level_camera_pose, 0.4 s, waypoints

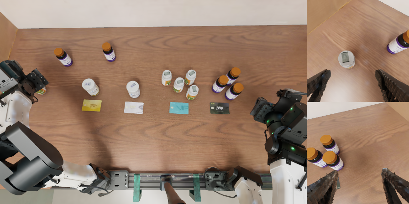R 404 613 204, 30 60 75, 93 0 -38, 69. L -510 651 313, -42 72 55, 79 0 61, 70. Camera 788, -2 94 33, 100 2 0
R601653301530560575593500462069 L373663328458572555579500561070

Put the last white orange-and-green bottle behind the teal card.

R602653300534559574591500458069 L368666330455572553577500564070
